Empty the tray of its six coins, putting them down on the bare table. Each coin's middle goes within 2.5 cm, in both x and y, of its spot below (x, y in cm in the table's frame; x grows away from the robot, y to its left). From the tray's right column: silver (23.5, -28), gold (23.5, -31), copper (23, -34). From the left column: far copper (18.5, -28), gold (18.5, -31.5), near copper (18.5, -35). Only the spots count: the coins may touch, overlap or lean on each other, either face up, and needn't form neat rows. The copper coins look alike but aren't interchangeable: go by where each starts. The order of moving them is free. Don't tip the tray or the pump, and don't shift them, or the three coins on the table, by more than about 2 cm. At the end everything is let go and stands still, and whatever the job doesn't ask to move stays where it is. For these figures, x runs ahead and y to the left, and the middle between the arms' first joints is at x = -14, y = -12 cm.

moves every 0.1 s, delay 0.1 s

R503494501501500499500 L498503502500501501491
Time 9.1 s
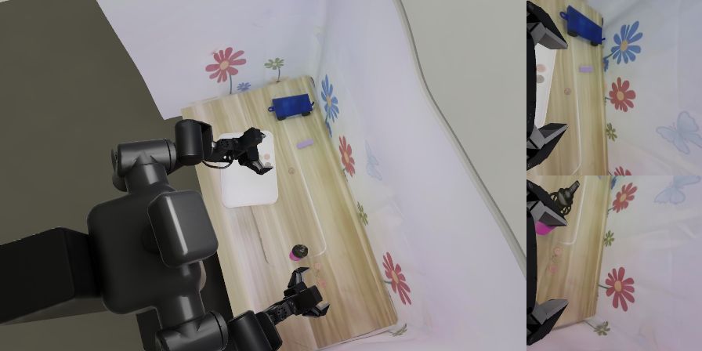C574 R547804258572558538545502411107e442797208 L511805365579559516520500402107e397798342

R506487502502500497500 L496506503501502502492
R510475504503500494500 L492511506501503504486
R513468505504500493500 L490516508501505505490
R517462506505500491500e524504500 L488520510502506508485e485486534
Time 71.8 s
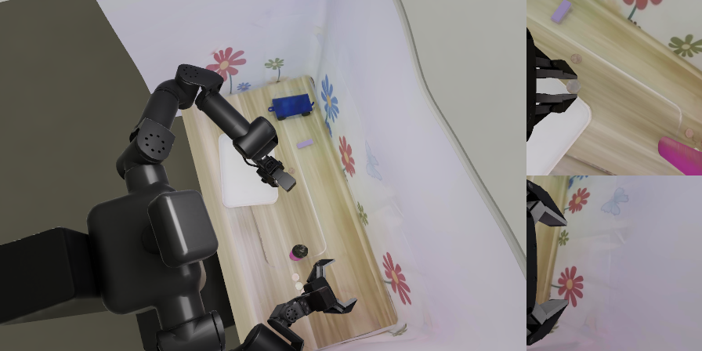C574 R561771263584532544545503411107e465796200 L518841349533594488429516432025e443760400

L515501478502522490500
L516501479502521490500
L516501478501521491500
L518502479501521491500
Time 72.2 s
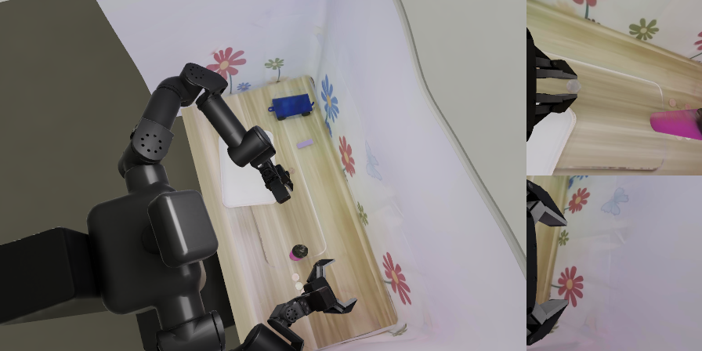C574 R561771263584532544545503411107e465796200 L525841339542588478414530458025e446758401

L518502480501520490500
L518502480500520490500
L517501480499520491500
L518501481499520491500
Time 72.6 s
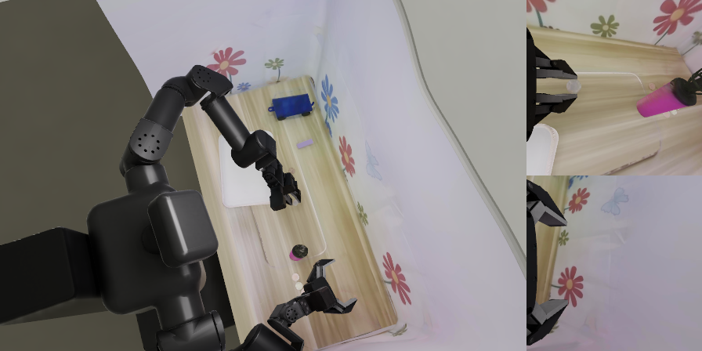C574 R561771263584532544545503411107e465796200 L532841330545581464411543485025e450757399

L519501480499519491500
L519501480499519492500e515508489
L518501480499519492500e517509487
L518501480498517492500
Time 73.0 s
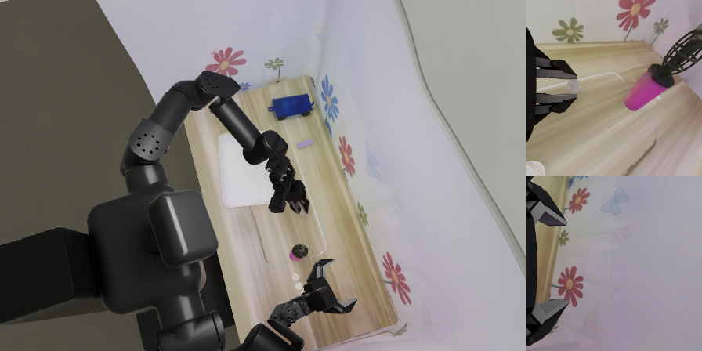C574 R561771263584532544545503411107e465796200 L539841321542575448416554510025e456759396

L517501478498516493500
L518500478499516493500
L517500478499515493500
L516500477499514493500
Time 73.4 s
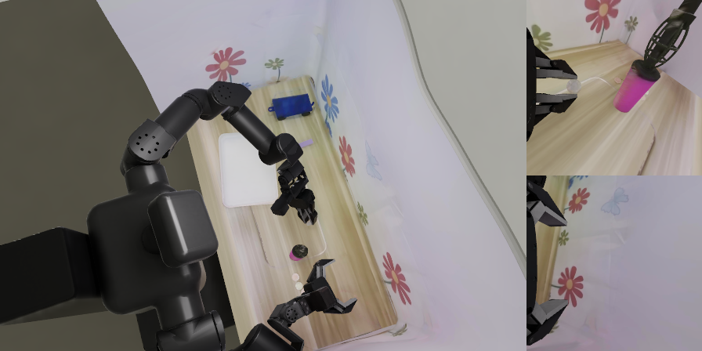C574 R561771263584532544545503411107e465796200 L545841311535569436427563528025e465762389

L513500476500513494500
L512500475500512494500
L510501474500511494500
L508502474500511494500
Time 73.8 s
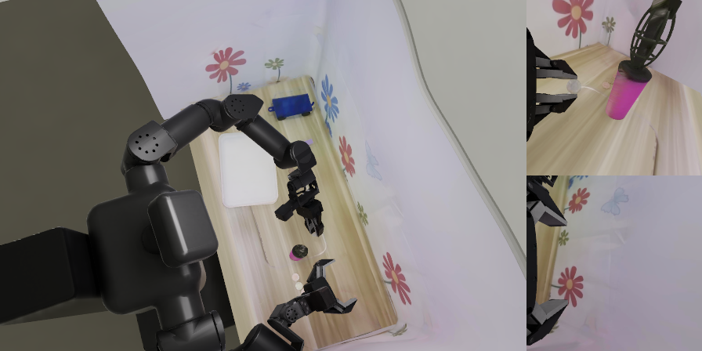C574 R561771263584532544545503411107e465796200 L549841300528565429440569540025e475763379

L506502473500510494500
L504503473501509495500
L500505473501508495500
L498507473500508495500e507508478
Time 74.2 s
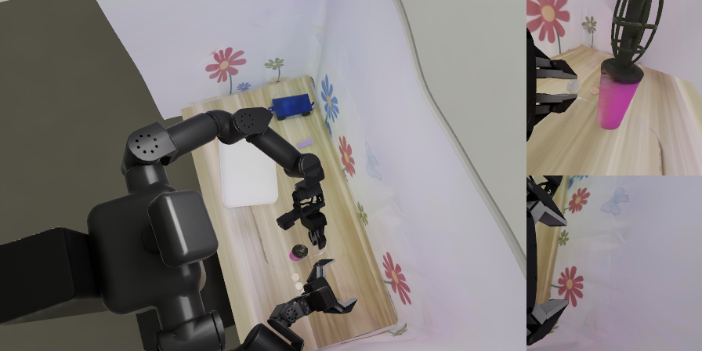C574 R561771263584532544545503411107e465796200 L551842289523563426452574548025e481764369

L495511476500507496500e505510478
L494512478500506497500
L494511485500505498500
L495511490500504498500
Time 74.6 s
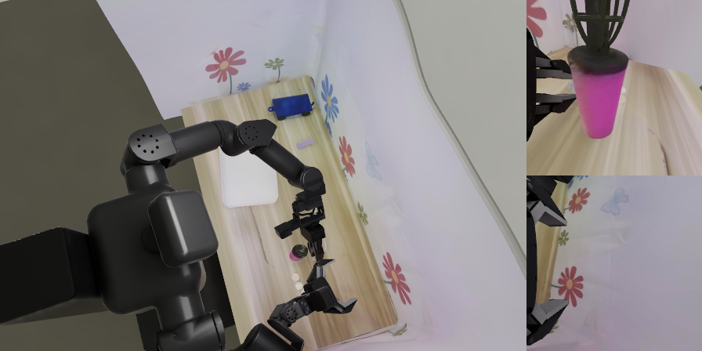C574 R561771263584532544545503411107e465796200 L549846280519562424462576552025e484767361

L497509496
L498505497
L499503499
L499503498
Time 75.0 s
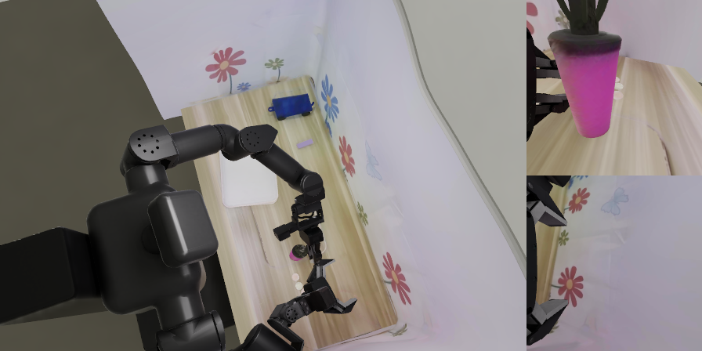C574 R561771263584532544545503411107e465796200 L547848278518562423464577553025e484768358

L500502499500500500514
L500501499500500500506
hold
hold
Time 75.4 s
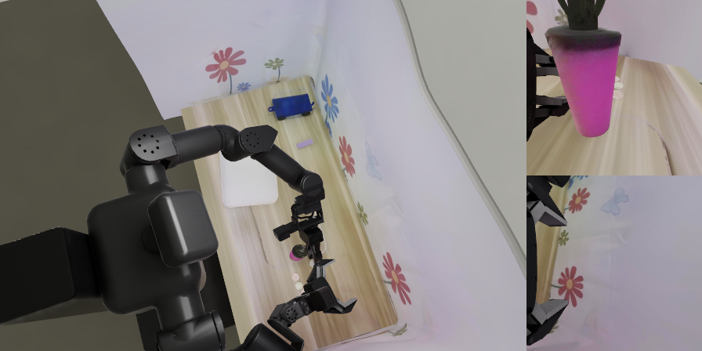C574 R561771263584532544545503411107e465796200 L547849278518562423464577553033e484768357

hold
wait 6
L501495502
L503491504
L507482509
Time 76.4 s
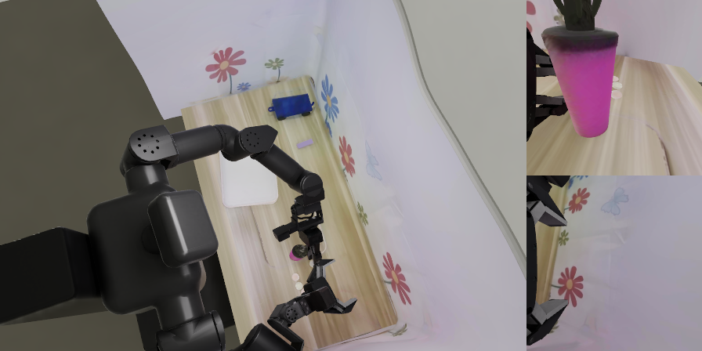C574 R561771263584532544545503411107e465796200 L547848278518562423464577553032e484768358

L509477511
L511472513500500499510
L511470514500500499510
L509474513499500500514
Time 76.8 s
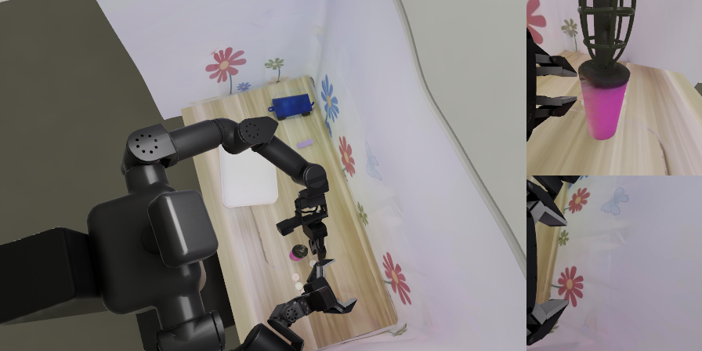C574 R561771263584532544545503411107e465796200 L550840282518562424464576554036e485764362

L507479510499500500509
L505487506500500500507
L504491504
L502495502
